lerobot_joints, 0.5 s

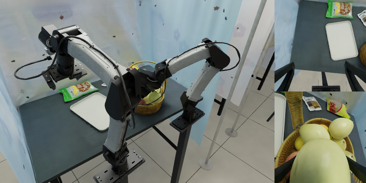R joints 51 68 40 -38 47 30, 248 -118 141, 74 -25 -62, 1 -93 37, 75. L joints 13 76 99 -84 6 11, 275 277 330, 50 0 -86, 2 -100 0, 98. Camera -384 459 719, 62 -53 -58, -65 -76 -1
{"right_j1.pos": 50.9, "right_j2.pos": 68.3, "right_j3.pos": 39.9, "right_j4.pos": -37.7, "right_j5.pos": 46.8, "right_j6.pos": 30.3, "right_grip.pos": 77, "left_j1.pos": 13.3, "left_j2.pos": 76.3, "left_j3.pos": 99.4, "left_j4.pos": -83.6, "left_j5.pos": 6.3, "left_j6.pos": 10.7, "left_grip.pos": 100}

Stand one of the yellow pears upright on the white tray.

{"right_j1.pos": 52.9, "right_j2.pos": 71.1, "right_j3.pos": 48.9, "right_j4.pos": -48.7, "right_j5.pos": 40.4, "right_j6.pos": 20.0, "right_grip.pos": 66, "left_j1.pos": 13.3, "left_j2.pos": 76.3, "left_j3.pos": 99.4, "left_j4.pos": -83.6, "left_j5.pos": 6.3, "left_j6.pos": 10.7, "left_grip.pos": 100}
